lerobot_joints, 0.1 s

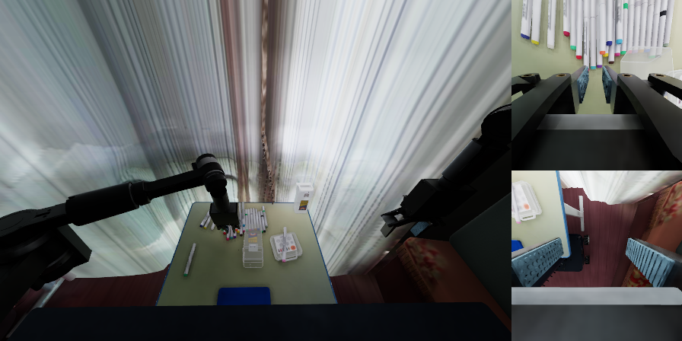R joints 17 6 -112 99 105 28, 372 -430 273, 0 1 -100, 1 -100 -1, 84. L joints 7 75 -76 107 -82 115, 498 111 97, 20 1 -98, 3 -100 -1, 20. Torso joints 243. Base. Camera 108 1 739, 78 0 -63, -1 -100 -1
{"right_j1.pos": 17.1, "right_j2.pos": 5.6, "right_j3.pos": -111.5, "right_j4.pos": 98.8, "right_j5.pos": 104.9, "right_j6.pos": 28.0, "right_grip.pos": 100, "left_j1.pos": 7.3, "left_j2.pos": 75.5, "left_j3.pos": -76.4, "left_j4.pos": 107.2, "left_j5.pos": -81.7, "left_j6.pos": 115.4, "left_grip.pos": 24, "t1.pos": 242.9, "forward.pos": 0.0, "left.pos": 0.0, "turn_left.pos": 0.0}

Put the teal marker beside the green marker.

{"right_j1.pos": 17.1, "right_j2.pos": 5.6, "right_j3.pos": -111.5, "right_j4.pos": 98.8, "right_j5.pos": 104.9, "right_j6.pos": 28.0, "right_grip.pos": 100, "left_j1.pos": 8.4, "left_j2.pos": 75.6, "left_j3.pos": -76.0, "left_j4.pos": 108.2, "left_j5.pos": -81.1, "left_j6.pos": 115.4, "left_grip.pos": 24, "t1.pos": 242.9, "forward.pos": 0.0, "left.pos": 0.0, "turn_left.pos": 0.0}
